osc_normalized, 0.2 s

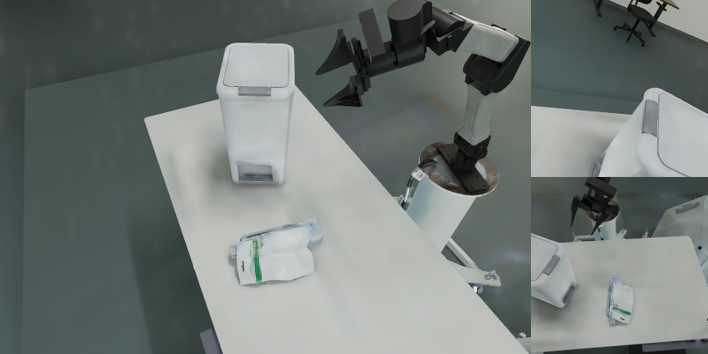R 500 47 389, 92 -17 -37, 1 -90 44, 74. Camera 742 694 842, -11 -67 -73, -98 17 0

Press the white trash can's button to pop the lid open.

[0.034, 0.008, 0.011, -0.023, -0.012, 0.004, -1.00]
